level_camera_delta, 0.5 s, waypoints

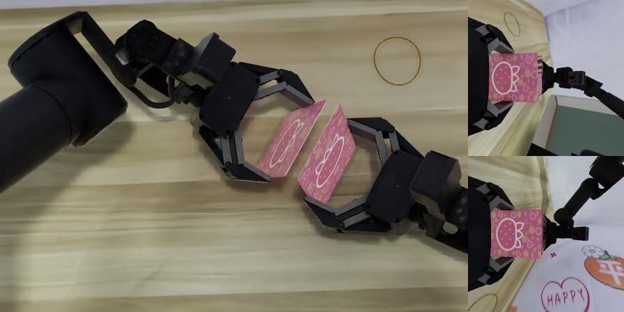R 86 795 170, -83 31 46, 49 0 87, 97. L 52 789 186, 83 31 -46, -49 -1 -87, 97. Camera 857, -2 98 22, 100 2 0

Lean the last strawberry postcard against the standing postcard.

R499500501500499500490 L501500500500500500490
